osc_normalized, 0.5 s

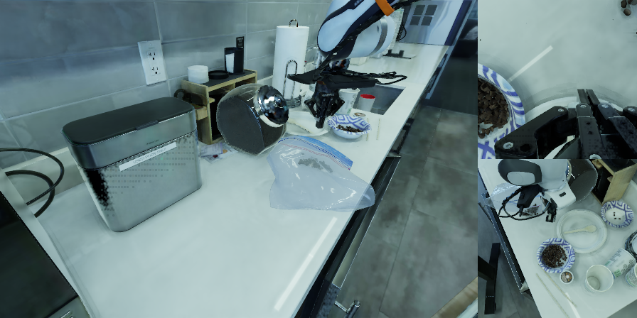R 596 -3 72, 0 1 -100, 27 96 0, 5. Camera 89 559 400, 74 -38 -55, -46 -89 0

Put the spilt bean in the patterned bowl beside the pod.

[0.012, -0.594, 0.037, -0.009, 0.003, -0.357, 0.99]
